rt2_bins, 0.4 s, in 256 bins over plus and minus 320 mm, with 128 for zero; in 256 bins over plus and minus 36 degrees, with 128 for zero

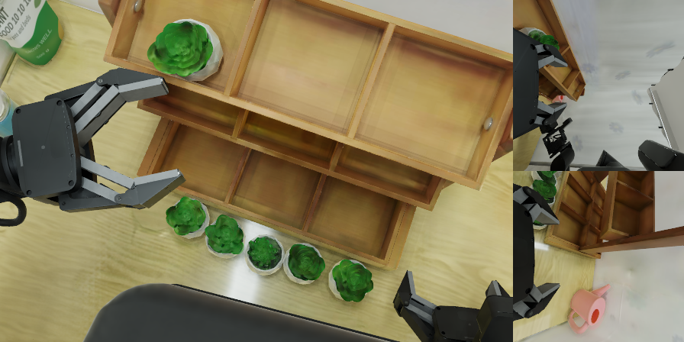R 256 -224 146, 79 14 -59, 15 -99 -3, 107. L 272 125 454, 45 -89 4, -89 -45 -3, 75. Camera 154 16 906, 22 6 -97, 26 -97 0

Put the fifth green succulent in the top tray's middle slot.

0 128 128 128 128 128 128 0 121 129 128 122 127 120 74
